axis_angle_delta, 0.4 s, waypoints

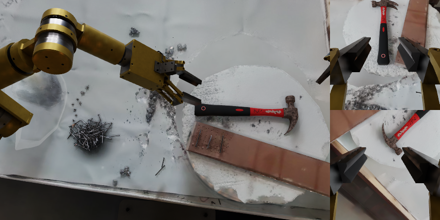R 432 -431 292, -10 10 -99, 71 71 0, 59. L 432 -98 250, -1 -71 -70, -100 1 0, 46. Camera 123 -70 896, 36 8 -93, 6 -100 -6

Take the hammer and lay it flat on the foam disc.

right position: 0.0 0.0 0.0; gripper: 6.0
left position: 0.1 0.3 0.3; rotation: -0.47 -0.72 0.51 0.2; gripper: 4.7
